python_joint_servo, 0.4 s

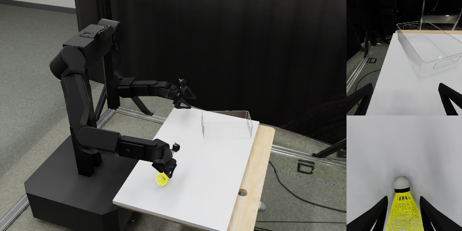R joints -44 35 42 -59 -39 59 67, 495 -285 35, 9 16 -98, 94 -35 3, 48. L joints -3 -4 2 105 4 1 -32, 449 234 94, 94 3 -35, 3 -100 1, 99. Camera 955 -1466 1218, -28 78 -56, 94 34 0
right.servo_j([-0.770, 0.616, 0.737, -1.033, -0.681, 1.027, 1.161])
right.gripper.move(0.048)
left.servo_j([-0.058, -0.067, 0.031, 1.825, 0.076, 0.021, -0.556])
left.gripper.move(0.099)

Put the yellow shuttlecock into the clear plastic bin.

right.servo_j([-0.771, 0.587, 0.747, -0.994, -0.629, 1.034, 1.111])
right.gripper.move(0.047)
